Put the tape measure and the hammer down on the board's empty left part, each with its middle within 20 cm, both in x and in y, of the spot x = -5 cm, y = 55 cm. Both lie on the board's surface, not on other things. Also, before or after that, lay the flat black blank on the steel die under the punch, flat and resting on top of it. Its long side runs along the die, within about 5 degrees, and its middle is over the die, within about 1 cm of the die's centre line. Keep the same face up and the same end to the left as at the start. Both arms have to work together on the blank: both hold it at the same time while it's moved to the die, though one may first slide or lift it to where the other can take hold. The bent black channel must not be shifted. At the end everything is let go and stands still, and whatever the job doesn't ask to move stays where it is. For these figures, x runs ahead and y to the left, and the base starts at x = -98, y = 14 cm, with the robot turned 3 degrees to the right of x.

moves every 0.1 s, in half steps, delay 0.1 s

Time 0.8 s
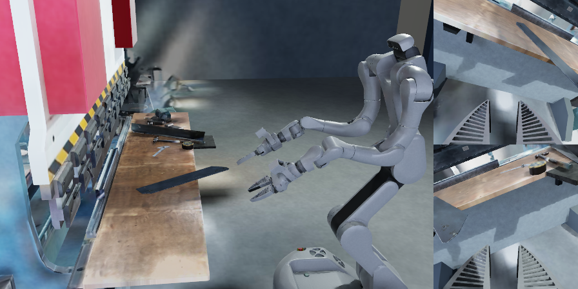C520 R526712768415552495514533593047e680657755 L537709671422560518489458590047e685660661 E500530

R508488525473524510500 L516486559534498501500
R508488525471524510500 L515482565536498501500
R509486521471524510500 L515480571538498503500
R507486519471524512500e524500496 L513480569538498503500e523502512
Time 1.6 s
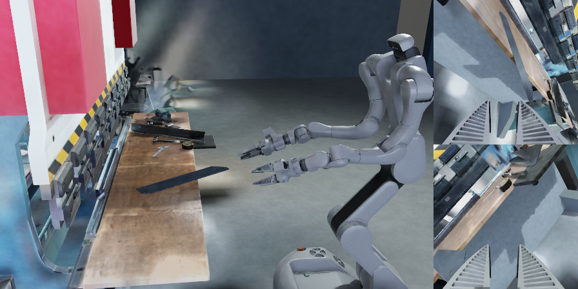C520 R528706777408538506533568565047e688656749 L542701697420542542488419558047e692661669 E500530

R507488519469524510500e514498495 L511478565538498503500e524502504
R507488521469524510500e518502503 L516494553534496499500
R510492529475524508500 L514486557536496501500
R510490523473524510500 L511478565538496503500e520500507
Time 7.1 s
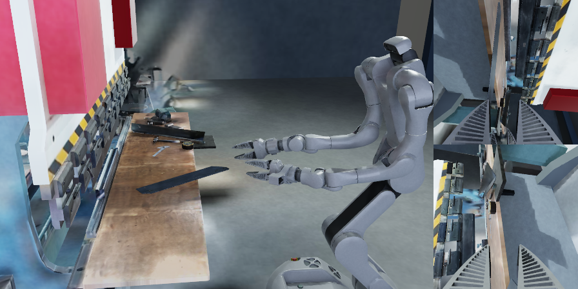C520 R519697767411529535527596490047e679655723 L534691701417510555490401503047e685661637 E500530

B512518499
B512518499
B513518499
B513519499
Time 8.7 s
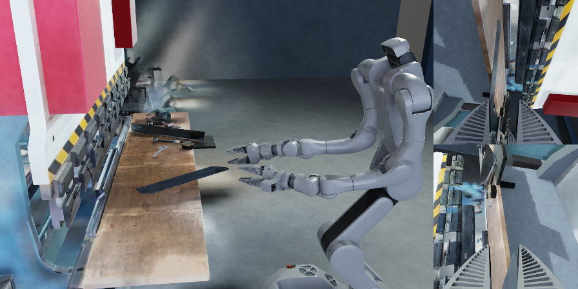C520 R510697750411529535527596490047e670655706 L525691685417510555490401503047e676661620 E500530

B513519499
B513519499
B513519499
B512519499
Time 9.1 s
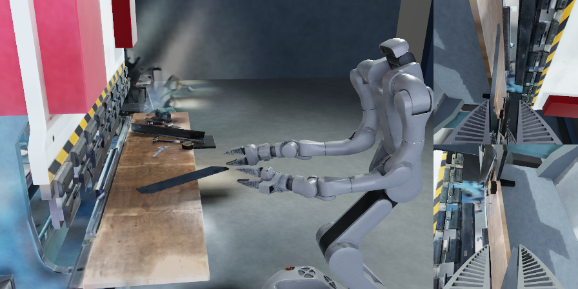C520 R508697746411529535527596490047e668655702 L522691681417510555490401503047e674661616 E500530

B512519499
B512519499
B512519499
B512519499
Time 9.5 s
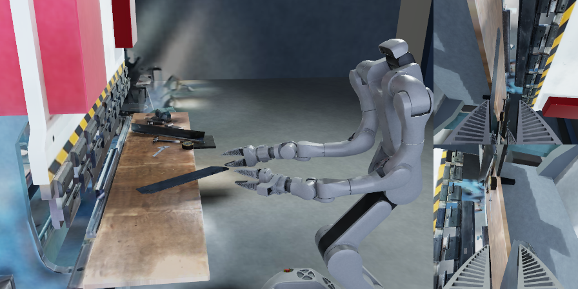C520 R506697742411529535527596490047e665655697 L520691676417510555490401503047e671661611 E500530

B513519499
B513519499
B513519499
B512519499
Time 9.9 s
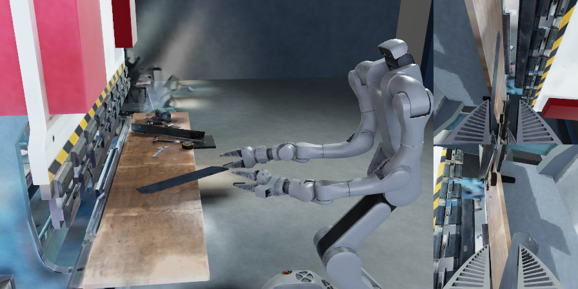C520 R504697738411529535527596490047e663655693 L518691672417510555490401503047e669661607 E500530

B512519499
B512519499
B512519499
B513519499
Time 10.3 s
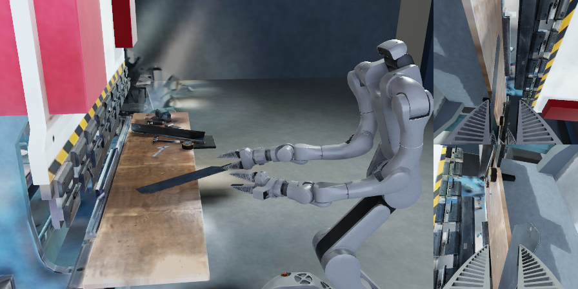C520 R501697734411529535527596490047e661655689 L515691668417510555490401503047e666661603 E500530

B513519499
B513519499
B512519499
B512518499
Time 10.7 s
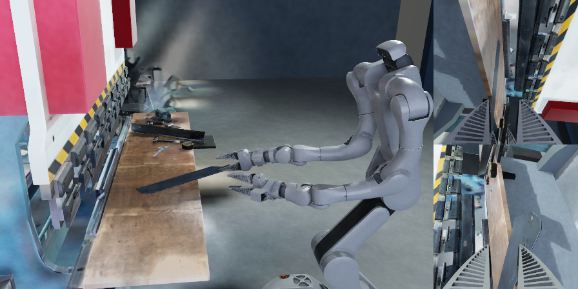C520 R499697730411529535527596490047e658655684 L513691664417510555490401503047e664661598 E500530

B512518499
B512518499
B512519499
B510515500
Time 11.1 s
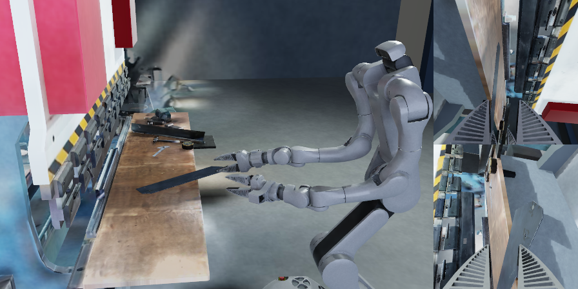C520 R496697725411529536527596490047e656655680 L510691659417510555490401503047e661661594 E500530

B507511500
B505507499
hold
hold
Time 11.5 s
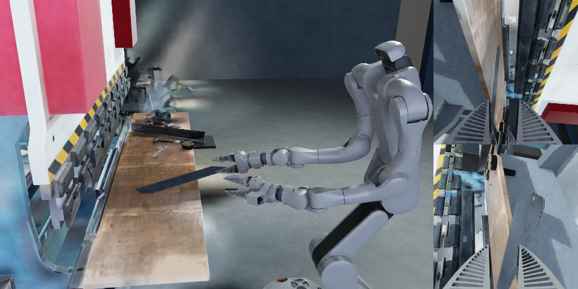C520 R495697723411529536527596490047e654655677 L509691657417510555490401503047e660661591 E500530

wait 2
R500512492504500506500
R503524484505500514500
R507544474509500523500
R508552472510500527500e471508518
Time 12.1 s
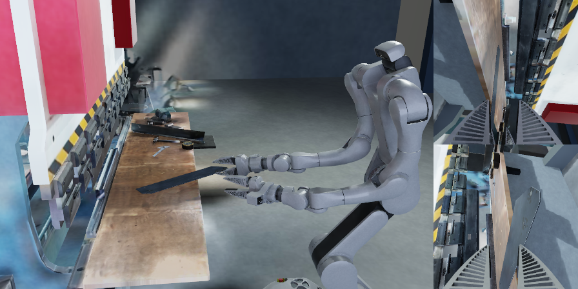C520 R495700720408517536516599494047e652655678 L509691657417510555490401503047e660661591 E500530

R495554476511500525500e444508525
R480540491513500523500
R466520500507500512500
R458508506502500504500
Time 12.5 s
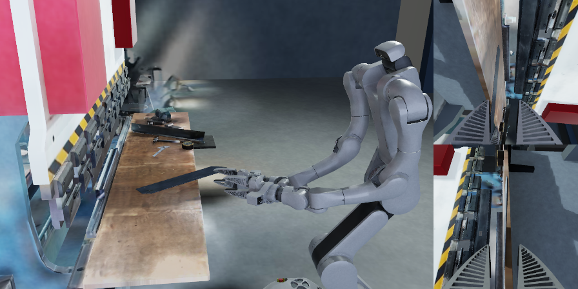C520 R494708717407502537502600500047e643655680 L509691657417510555490401503047e660661591 E500530

R457498512
R459498514
R475496509500500502460e477500517
R490498505500500502460e493504514
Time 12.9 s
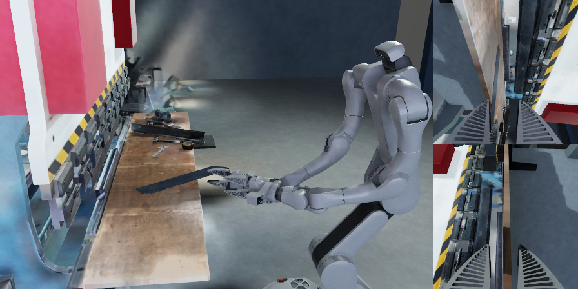C520 R486708718407501537500600499028e633654681 L509691657417510555490401503047e660661591 E500530

R500500508502500500472
R500502504
hold
hold
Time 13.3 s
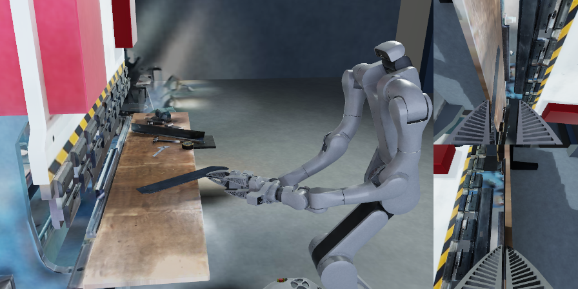C520 R486708719407500537500600500002e634655683 L509691657417510555490401503047e660661591 E500530

R502486500498500498498
R502470500496500496498
R506442502494496496498
R510422503494494496498
R522408507496488496498
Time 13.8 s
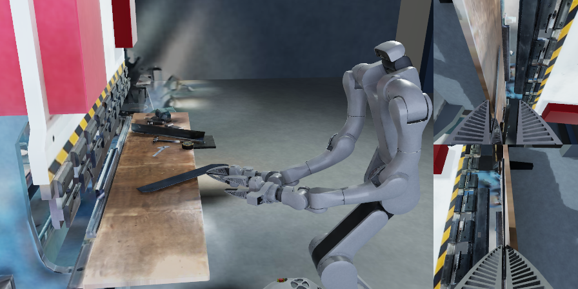C520 R486702719407506536505600495003e641657684 L509691657417510555490401503047e660661591 E500530

R528408508494484496498
R520438505498488500498
R508470498502494502498
R500492496
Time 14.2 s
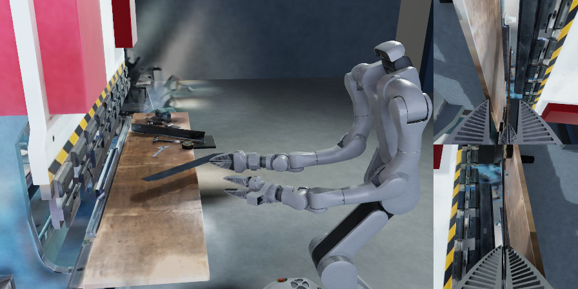C520 R490690721405511529509599492003e655659690 L509691657417510556490401503047e660661591 E500530

R498488496
R498488496
R498488496
R498490498
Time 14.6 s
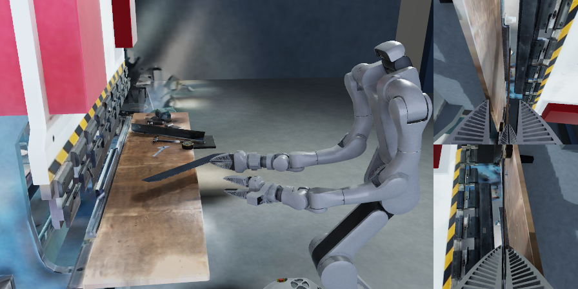C520 R490690721405511529509599492003e655660691 L509691657417510556490401503047e660661591 E500530

R498494498
R498496500
hold
hold
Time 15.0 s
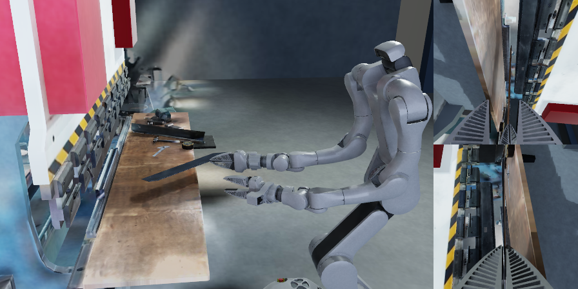C520 R490689721405510529508599492003e656660692 L509691657417510556490401503047e660661591 E500530

hold
R514500505500492500498 L496500504
R528498508500484500498 L492498508
R549506517500476500498 L487496513500496500500
R561508518500468498498 L483496517
R565508518502466498498 L483496519e484500495
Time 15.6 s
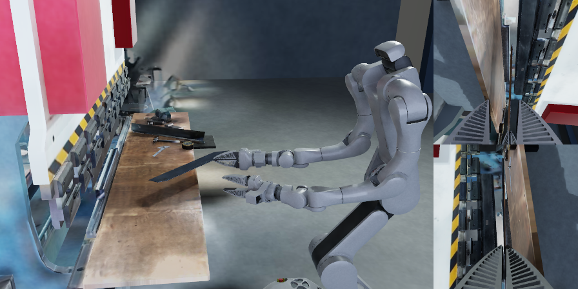C520 R496688722402509516508599493003e664660701 L507690659417510555490400503047e659661592 E500530

R565506514502466498498 L481498519500496500500e481500489
R559506513500468498498 L481500509
R551504511500472498498 L486500507
R542506508500478500498 L487498509498498498500
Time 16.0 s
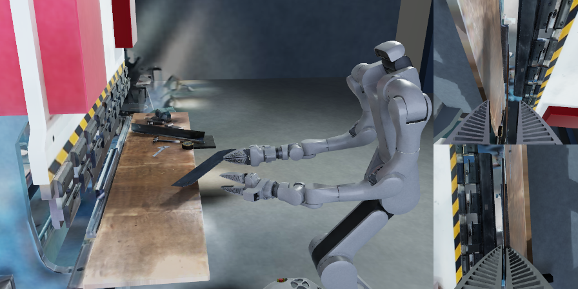C520 R507688724401509493509599496003e675657718 L505690663416510553490400503047e656661592 E500530

R526508507500488498498e511490525 L492498508
R520506509498492498498 L492496506e491500487
R520502509498490500498 L492496504500498502500e489500483
R522504509498490500498 L492502498
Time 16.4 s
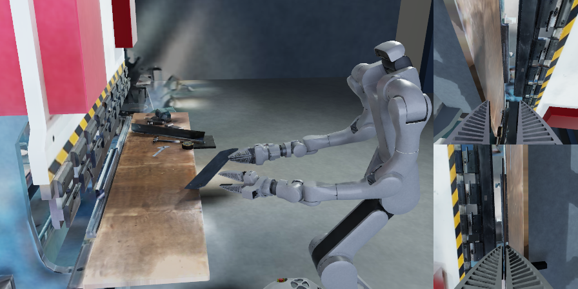C520 R513688725402509482510600498003e677654726 L503689665415511552490401503047e654661592 E500530

R517504513498494498498 L494500500
R513502511498494498498 L496496504
R511500511 L496496504
R511500511498496500498 L496496504
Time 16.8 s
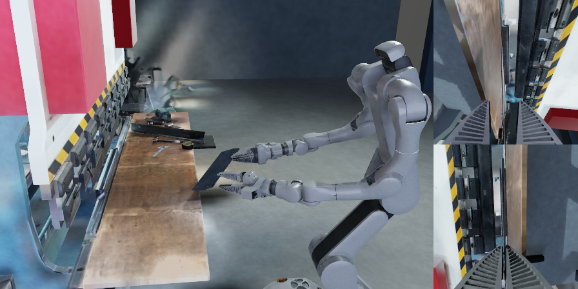C520 R516689725403510477510599498003e678653730 L503690665415511552490401503047e653661591 E500530

R511500511498496500498 L494496504e491500487
R509500511498496500498 L494496504e491500487
R506500508 L494500496500498500460
R501498510 L498500498500498500460
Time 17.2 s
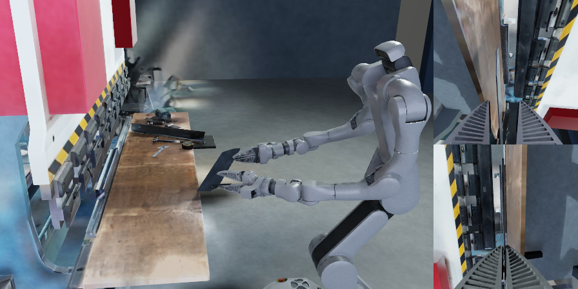C520 R518689726404510473510599499003e678652732 L502689665415510552490401503028e652661590 E500530

R499498510 L500500500500498500472
R499500510
R499500510
R499500510
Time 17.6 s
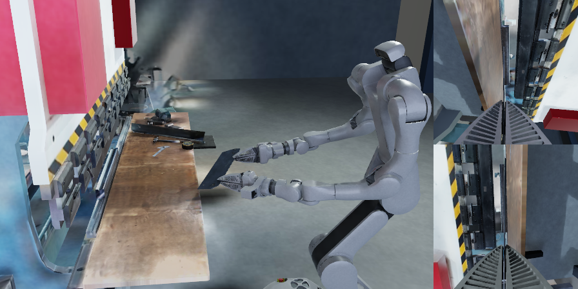C520 R518688726404509473510599498003e678652733 L502689665415510551490401503002e652661591 E500530

R500502508
R500502506
R500500506
R500500504
hold
L498498496
L498498496
hold
B504497501
B507493502
B509489502
B511485502
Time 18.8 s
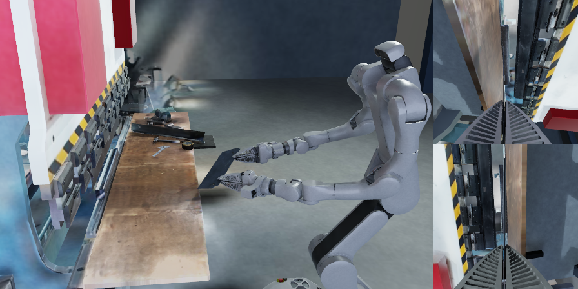C520 R517688727404509474510599498003e677652733 L501689666415510551490401503002e652661592 E500530

B512483503
B513482503
B513482503
B513482503
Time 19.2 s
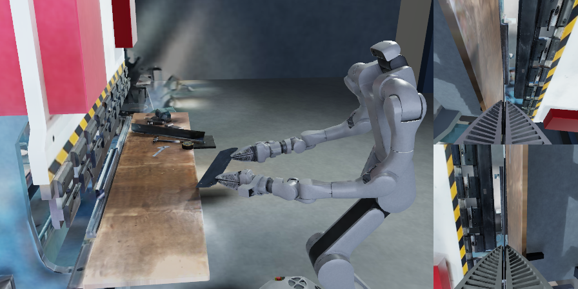C520 R515688730404509473510599498003e675652736 L499689669415510551490401503002e649661594 E500530

B513481503
B513481503
B513481503
B513481504
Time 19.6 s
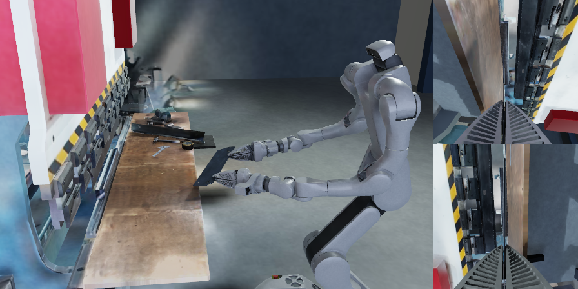C520 R511688733404509473510599498003e672652740 L496689672414510551490401503002e647661598 E500530

B513482504
B513482503
B513482503
B513482503
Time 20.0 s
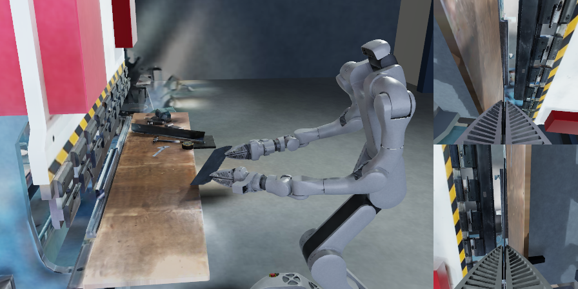C520 R508688736404509472510599498003e668652745 L493689675414510550490401503002e644661602 E500530

B513481503
B513481504
B513481504
B513481503
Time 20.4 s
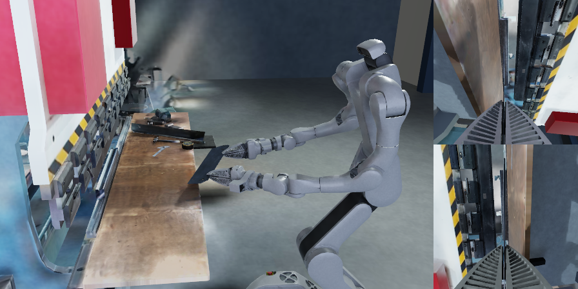C520 R504688739405509472510599498003e664652749 L490689678414510549490401503002e641661606 E500530

B513482503
B513482503
B513482503
B513482504
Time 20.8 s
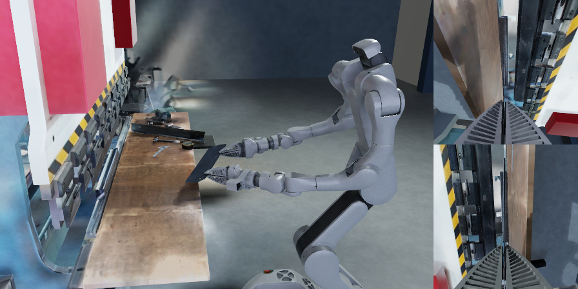C520 R501688742405509471510599498002e661652753 L486689682413510549490401503002e639661610 E500530

B512481504
B512481503
B512481503
B513481503
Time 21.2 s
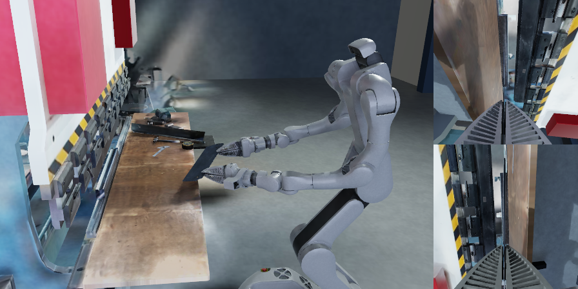C520 R497688746405509470510599498002e657652758 L483689685413510548490401503002e636661615 E500530

B514483504
B516485506
B517486506
B518487507
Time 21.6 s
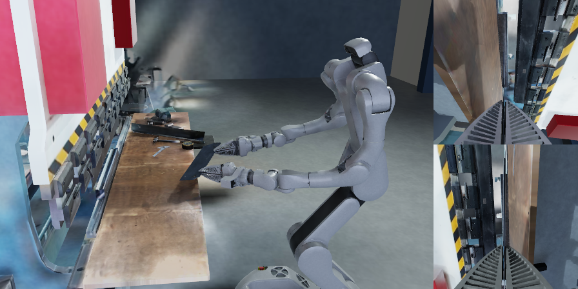C520 R493688748405509470510599498002e653652761 L480689687413510548490401502002e633661618 E500530

B518487507
B519487507
B519487507
B519487506
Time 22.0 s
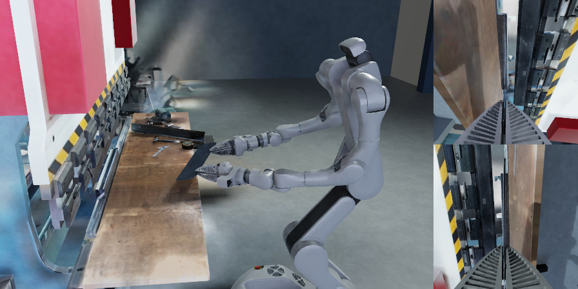C520 R488688749406509468510599498002e648652764 L475689688412510547490401502002e630661621 E500530

B519488506
B518488507
B518488507
B518487507
